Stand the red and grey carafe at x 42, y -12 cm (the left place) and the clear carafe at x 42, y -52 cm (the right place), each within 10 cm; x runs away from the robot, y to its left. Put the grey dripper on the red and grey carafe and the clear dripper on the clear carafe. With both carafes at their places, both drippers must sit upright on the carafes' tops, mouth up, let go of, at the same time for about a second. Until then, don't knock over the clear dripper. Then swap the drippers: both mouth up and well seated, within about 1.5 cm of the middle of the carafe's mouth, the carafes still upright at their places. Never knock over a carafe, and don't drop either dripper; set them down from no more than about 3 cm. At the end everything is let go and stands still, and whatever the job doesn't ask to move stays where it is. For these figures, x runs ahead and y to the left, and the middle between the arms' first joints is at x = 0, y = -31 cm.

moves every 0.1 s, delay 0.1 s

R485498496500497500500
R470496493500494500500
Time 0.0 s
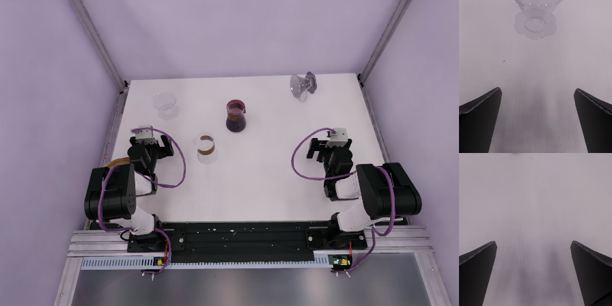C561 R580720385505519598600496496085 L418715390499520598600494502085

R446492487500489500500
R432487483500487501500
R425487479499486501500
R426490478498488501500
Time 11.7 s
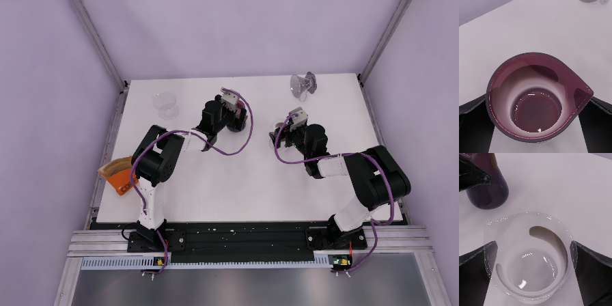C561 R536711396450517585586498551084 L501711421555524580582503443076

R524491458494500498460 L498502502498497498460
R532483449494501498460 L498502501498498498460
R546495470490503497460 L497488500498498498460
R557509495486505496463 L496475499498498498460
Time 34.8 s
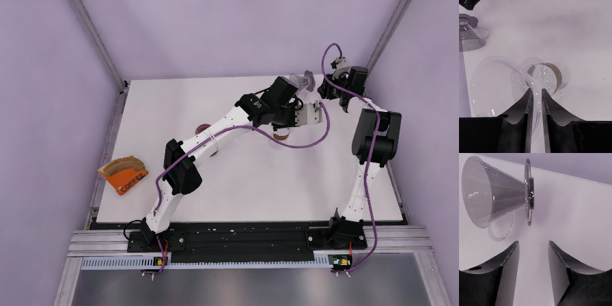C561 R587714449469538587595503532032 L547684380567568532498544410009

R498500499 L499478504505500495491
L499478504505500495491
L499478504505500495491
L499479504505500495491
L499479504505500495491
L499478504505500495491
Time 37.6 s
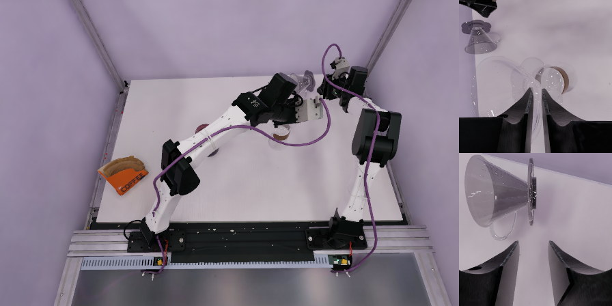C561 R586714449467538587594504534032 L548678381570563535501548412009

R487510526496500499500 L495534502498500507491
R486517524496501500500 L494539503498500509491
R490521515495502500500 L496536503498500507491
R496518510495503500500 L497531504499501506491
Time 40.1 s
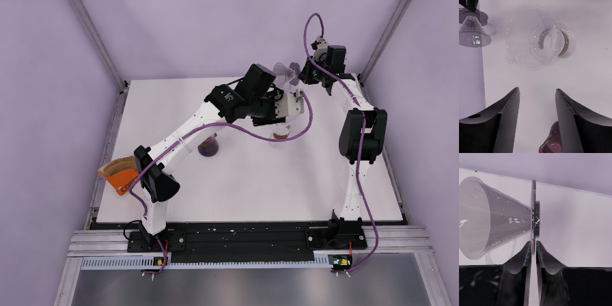C561 R557698452460542581591523533004 L525667377562567541506548412041

R431447471500505524496 L416505513500470499500
R432442472502506525496 L419504514501470498500
R431437473503506525496 L419504513501471498500
R430433473504506526496 L417504512501471498500
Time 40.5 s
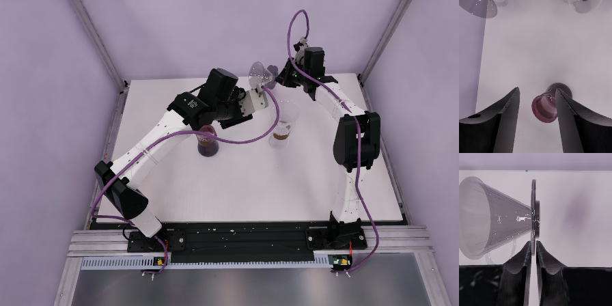C561 R530690440452540578584546527004 L494666380547566559533549419041

R430432473504506527496 L417504511501471498500
R432435471503507528496 L417506510500471498500
R435442467502507529496 L417507510500471498500
R436445464501507530496 L417508509499472498500
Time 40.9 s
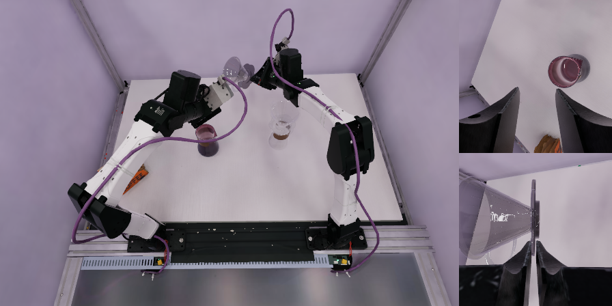C561 R507681432447533578574562524004 L470664383532563571553550432041

R439453457500506533496 L423509508499474499500
R442456453499506535496 L430509507498476499500
R453468445498505538496 L446511505498482499500
R461475442497504540496 L458512505497486499500
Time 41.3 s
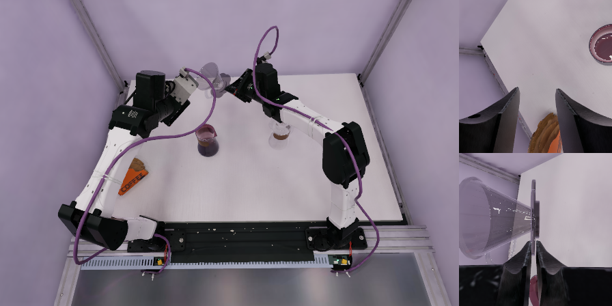C561 R485680417441528576558580515004 L444662386512560579570551450041

R476486439497504540496 L472514503497490499500
R485490439497503541496 L481512503497493499500
R491490443499503540496 L487512502497495499500
R493486446500503540496 L488511502497495499500
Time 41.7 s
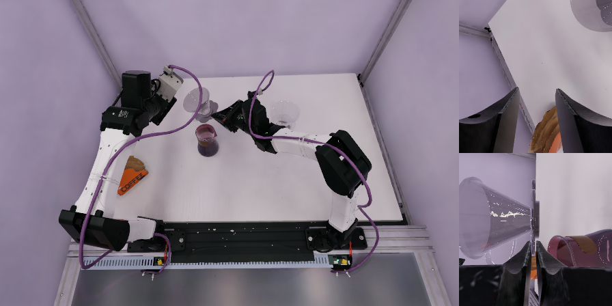C561 R474693394436524573536593500004 L434662387504560580575551458041

R496478463504503535496 L492511502497496499500
R499477477506503530496 L495511502497497499500
R503479494507504522496 L498511501497498499500
R507487500507504516496 L498511501497498499500
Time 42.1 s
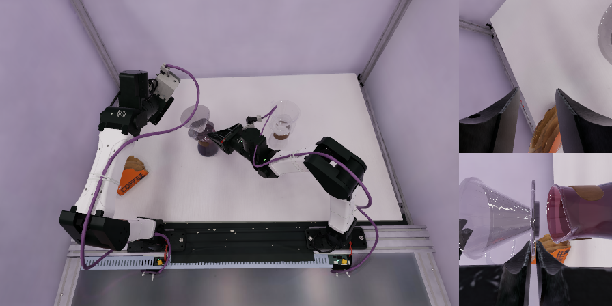C561 R470697381432512572513599495004 L432662387502560580576551460041

R507490501506503511496 L498511501497498499500
R507490500506502509496 L498511501497498499500
R506488499506501507496 L498511501497498499500
R506487499505501506496 L498510501497498499500
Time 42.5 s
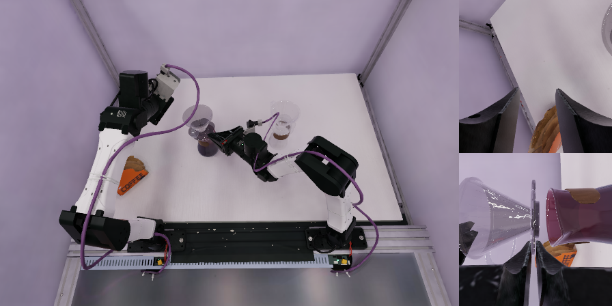C561 R471699381433507574506600496004 L432662387502560580576551460041

R506487499505501505496 L499508502
R507487499505501504496 L500506502
R506488498504501504496 L500506502
R507489498504501504496 L500505502
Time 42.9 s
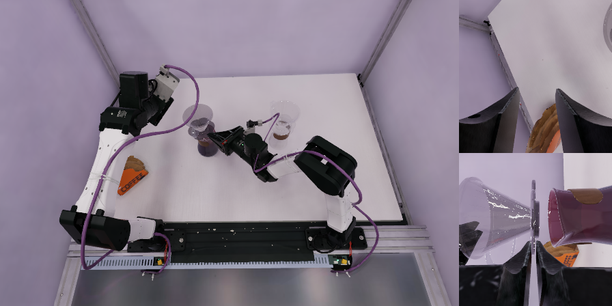C561 R470698382433506574505600497004 L432663387502561579577550460041

R507489498504501504496 L500505502
R507489499504501504496 L500505502
R506489499504501504496 L500505502
R506489499504501504496 L500505502
R506489499504501504496 L500505502
R506489499504501503496 L500505502
R506489499504501503496 L500505502
R506489499504501503496 L500505502
R506489499504501503496 L500505502
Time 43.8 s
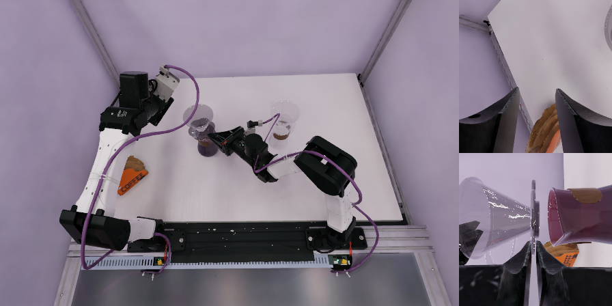C561 R471698381433505574505600497004 L432664387502561579577550460041

R506489499504501503496 L500503501
R505489499504501503496
R505488500504501503496
R505488500504501503496
R505489500504501503496
R505489500504501503496
R505489500504501503496
R505489500504501503496
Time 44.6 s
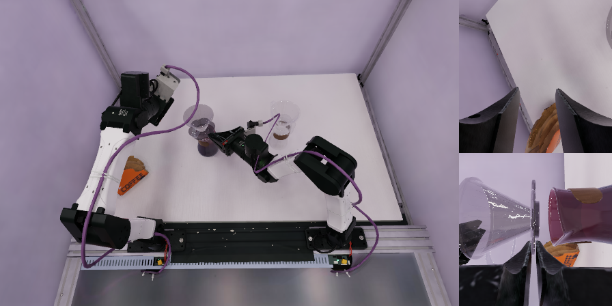C561 R471698381433505574504600497004 L432665387501562578577549460041

R505489500504501503496
R504490500503501502496
R504491500503501502496
R504492500503501502496
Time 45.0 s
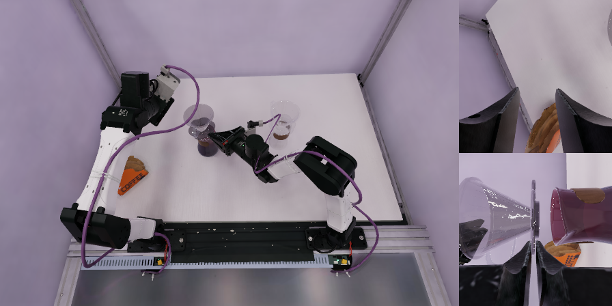C561 R471697381433504574503600498004 L432665387501562578577549460041

R504492500503501502496
R507499500504501501496
R511507501504501500496
R511511501504501500496
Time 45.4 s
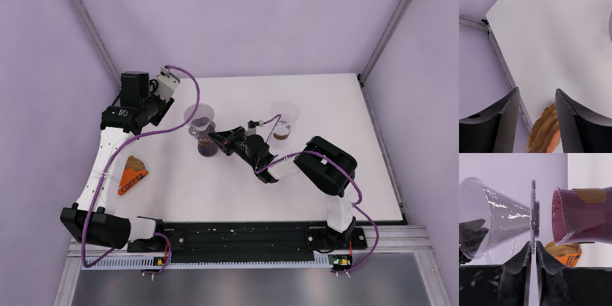C561 R471697381433503574502600499004 L432665387501562578577549460041

R510514502504500499496
R507509502505500500496
R507503503505501500496
R505499501505500501496 L514500496501502499500
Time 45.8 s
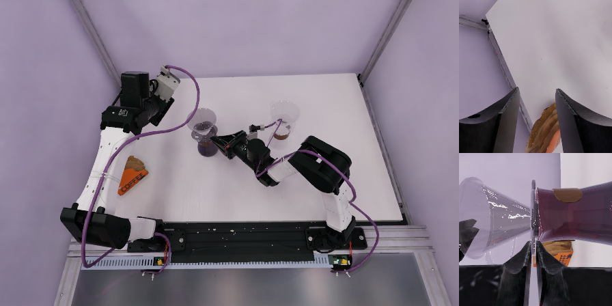C561 R473703381434503575503600499004 L432665387501562578577549460041

R504500500504500500496 L528501491501503499500
R504500500504500500528 L551501484502505498500
R504500501504500499528 L568500477503506498500
R504499501504500499525 L575497473505505497500
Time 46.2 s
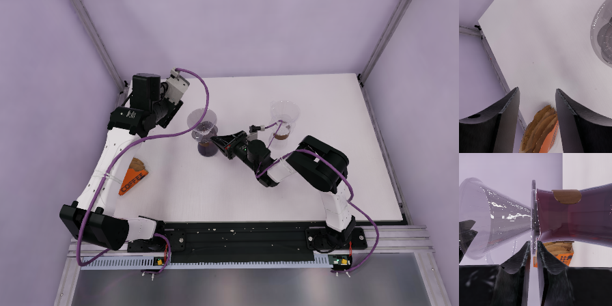C561 R473703381433501575502600500018 L442667385506563577575548455041

R504502501503500498500 L573495472506502496500
R513501490502500498500 L565497477506500496500
R523499480502500497500 L559501483506498496500
R530488466502500497500 L539511498504496498500
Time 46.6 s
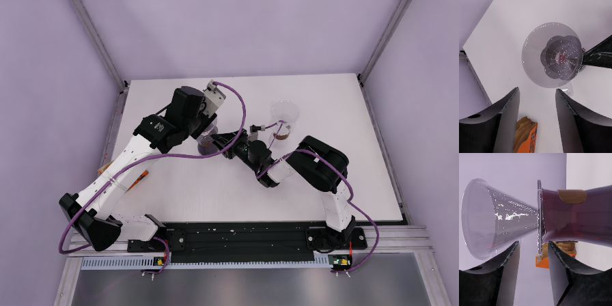C561 R475705379433503575503600499031 L471667375517560578571548448041

R532466460504500500500 L523516510504495499500
R522439464506500500500 L507514515504495499500
R513433468505500497500 L501512513503496499500
R532454477502501486500 L500507511503497499500
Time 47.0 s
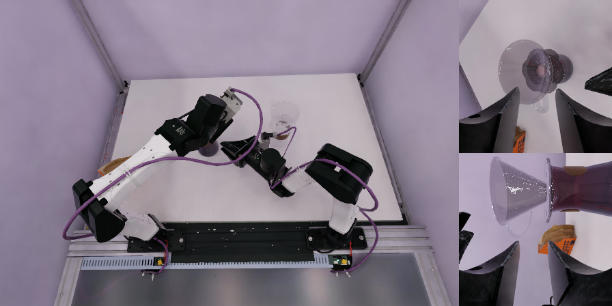C561 R483694369433499574500600502031 L478673377516559579571548449041

R555482483498503476500 L499505510503497499500
R576506491494504466510 L500503507
R584520497492504461510 L499502505
R582525503489501455507 L498501503
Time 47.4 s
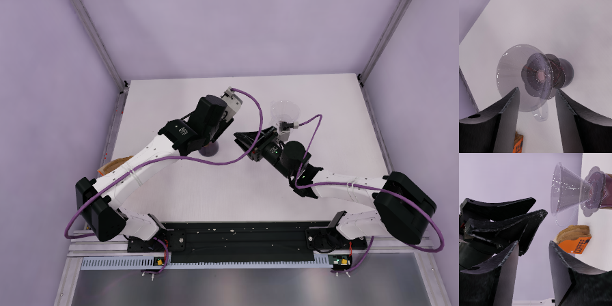C561 R503672365439501579511599507040 L478674379516558580573548451041

R576527505487499452500 L497500502
R571517512486497451500 L497500502
R569511514486495451500 L496501501
R568509516485494451500 L496501501
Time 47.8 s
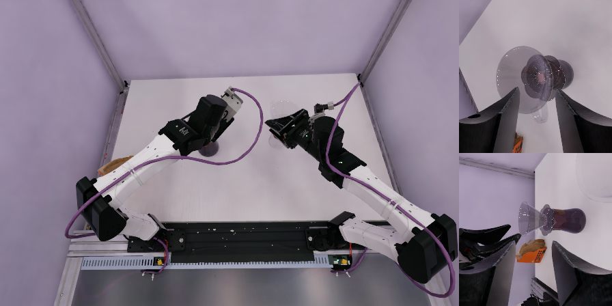C561 R528669375452527583548588499041 L479674379516557580573547451041

R566508518484494452500 L496501501
R560512516485494456500 L496501501
R555513515486494459500 L496501501
R537524508489494470500 L497500501
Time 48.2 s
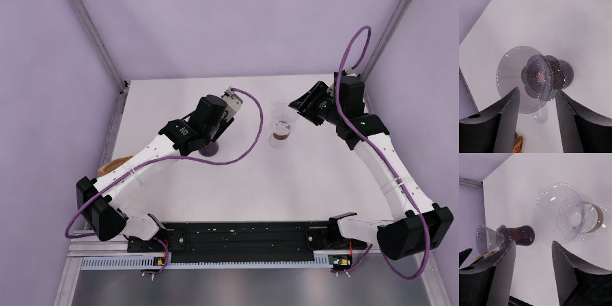C561 R544666386467548581575565492041 L478674379516558580573548451041

R522530505491495479500 L497500501
R511531500493496487500 L497499501
R506526500495497492500 L497500501
R505523500496498495500 L498500501
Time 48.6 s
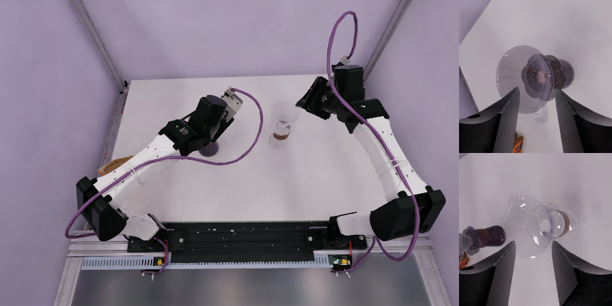C561 R550672390474559577587549491041 L478675379516558580573548451041

R504521500497498496500 L498500501
R503514501499499497500 L498500501
R503509501500499497500 L498500501
R503506501 L498500501
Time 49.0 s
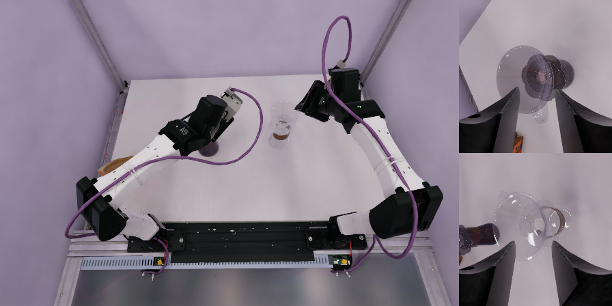C561 R550675390475561575587548490041 L478674379516557580573548451041

R504506500 L498500501
R504506500
R504507499
R504507499499499497500
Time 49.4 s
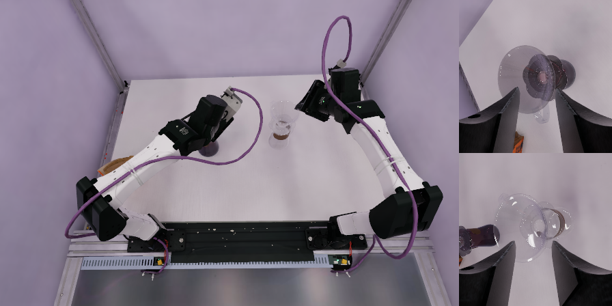C561 R551675390475560576587548491041 L478674380515557581573548452041

R504507499499499497500
R504507499499499497500
R504507499
R504507499
R504506499
R502505499
R502503499
